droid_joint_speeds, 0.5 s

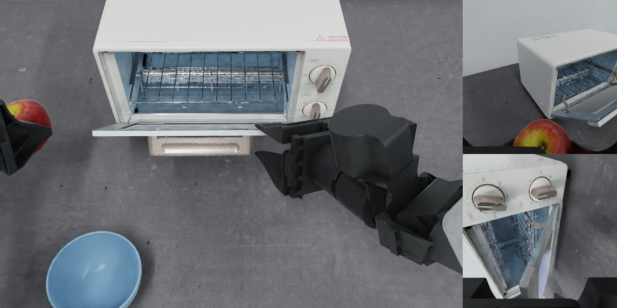R joints 38 83 34 22 14 108, 331 -40 135, 83 34 -44, -47 0 -88, 38. L joints 15 71 36 14 46 15, 360 277 152, 81 -53 -25, -54 -84 1, 65. Camera -26 17 594, 59 -3 -81, -4 -100 0

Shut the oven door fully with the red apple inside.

[0.16, 0.34, -0.35, 0.79, 0.18, -0.17, 0.45, 0.00, 0.00, 0.00, 0.00, 0.00, 0.00, 0.26]
